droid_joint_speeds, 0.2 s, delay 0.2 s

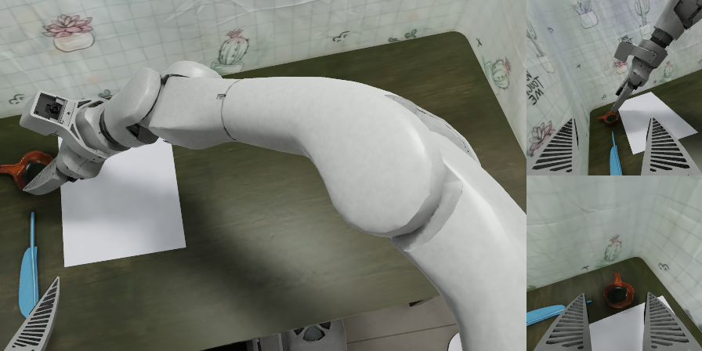R joints 17 -2 -134 -69 107 -8 16, 589 238 104, 21 68 -70, 95 -30 0, 97. L joints 154 -17 -3 -168 28 19 -28, 367 252 201, 94 -2 -35, -12 -95 -29, 119. Camera 194 -65 886, 37 -6 -93, -16 -99 0

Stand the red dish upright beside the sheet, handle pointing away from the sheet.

[-0.01, 0.01, 0.00, 0.01, 0.00, 0.00, 0.00, 0.18, 0.00, 0.00, 0.00, 0.00, 0.00, 0.00, 0.00, 0.01]
